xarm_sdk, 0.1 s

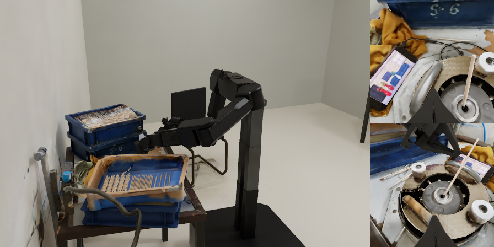R 543 0 143, 68 59 -43, 65 -76 0, 0. L 685 64 139, 38 -68 -63, -89 -45 -6, 0. Base. Camera 936 1834 942, -26 -90 -34, -96 28 0
right.set_servo_cartesian([543.5, 0.3, 143.2, 179.4, -64.3, 41.3])
right.set_gripper_position(0)
left.set_servo_cartesian([685.1, 64.0, 139.3, -174.7, -51.1, -67.3])
left.set_gripper_position(0)
base.move(0.0, 0.0, 0.0)

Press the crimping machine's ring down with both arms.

right.set_servo_cartesian([549.9, 15.9, 132.1, 179.9, -61.0, 41.0])
left.set_servo_cartesian([693.5, 60.8, 128.7, -177.2, -45.2, -70.0])
